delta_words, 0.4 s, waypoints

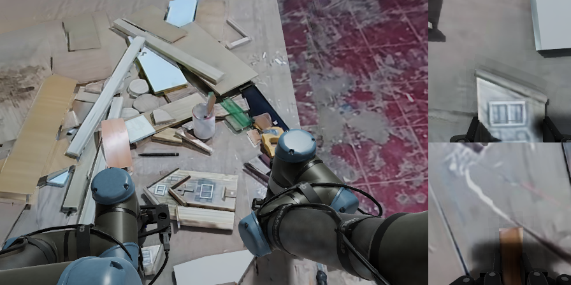R 154 969 547, 0 100 1, 97 0 -23, 21. L -174 973 458, 5 100 -1, 17 -2 -99, 63. Camera 990, 0 77 64, 100 0 0

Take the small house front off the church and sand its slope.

R right 1 down 6 near 1 tipaway 0 close 17 L down 4 tipaway 0 close 33
